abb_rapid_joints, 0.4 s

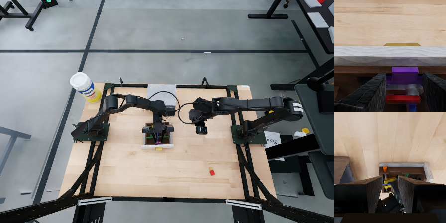R joints -8 81 57 -38 -4 -11, 38 -122 143, -2 49 -87, -100 -5 -1, 24. L joints 14 130 88 -63 58 108, -62 70 60, -86 -5 -50, -6 100 0, 29. Camera -243 14 920, 40 1 -92, 2 -100 0
T_ROB_R: MoveAbsJ [-7.9,80.7,57.5,-37.6,-4.3,-10.6], vmax, fine, tool0;
T_ROB_R: g_MoveTo 23.6;
T_ROB_L: MoveAbsJ [13.9,129.9,87.6,-62.9,58.2,108.5], vmax, fine, tool0;
T_ROB_L: g_MoveTo 29.0;

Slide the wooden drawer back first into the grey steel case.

T_ROB_R: MoveAbsJ [-8.2,75.7,53.9,-39.4,-4.4,-11.1], vmax, fine, tool0;
T_ROB_R: g_MoveTo 23.7;
T_ROB_L: MoveAbsJ [12.1,121.6,90.3,-66.4,45.1,98.5], vmax, fine, tool0;
T_ROB_L: g_MoveTo 29.4;
